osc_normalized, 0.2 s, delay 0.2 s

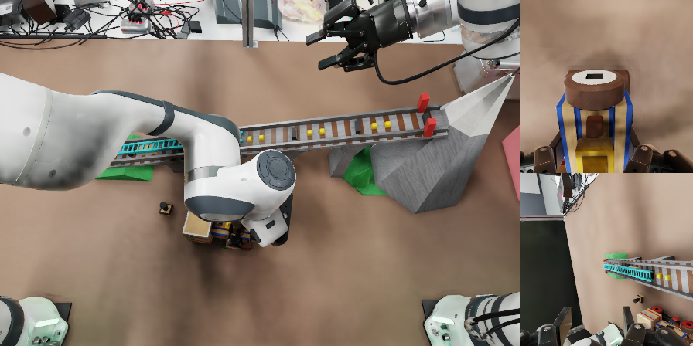R 482 -130 415, 6 84 -55, -15 -53 -83, 58. L 229 42 85, 3 24 -97, -99 16 1, 64. Camera -1 -5 847, 45 -3 -89, 0 -100 3

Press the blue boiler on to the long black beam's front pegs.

[0.000, 0.000, 0.000, 0.000, 0.000, 0.000, -0.31, -0.018, 0.007, -0.080, 0.007, 0.020, 0.001, 0.46]
